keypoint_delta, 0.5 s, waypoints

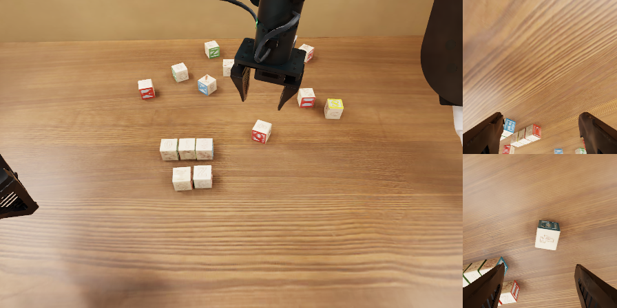R 53 344 396, -7 100 0, 95 7 -29, 61. L -288 331 198, 18 97 17, -73 2 69, 62. Camera 442, 0 79 62, 100 1 0

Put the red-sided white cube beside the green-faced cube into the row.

R498538501518507501522493487 L501501500497499504502500496
